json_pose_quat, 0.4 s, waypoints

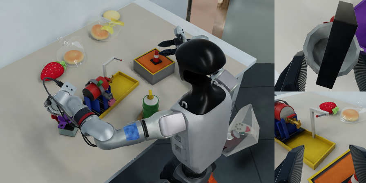R 355 -183 180, 63 76 -16, 77 -64 -2, 50. L 397 327 150, 60 -5 -80, -75 -40 -53, 44. Camera -424 649 1089, 52 -47 -72, -67 -74 0
{"right": {"position": [0.355, -0.183, 0.180], "rotation": [0.282, -0.693, -0.314, -0.584], "gripper": 0.050}, "left": {"position": [0.397, 0.327, 0.150], "rotation": [0.152, -0.789, 0.528, -0.277], "gripper": 0.044}}

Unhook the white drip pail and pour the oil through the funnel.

{"right": {"position": [0.356, -0.183, 0.180], "rotation": [0.284, -0.692, -0.314, -0.584]}, "left": {"position": [0.398, 0.323, 0.148], "rotation": [0.321, -0.725, 0.554, -0.256], "gripper": 0.034}}
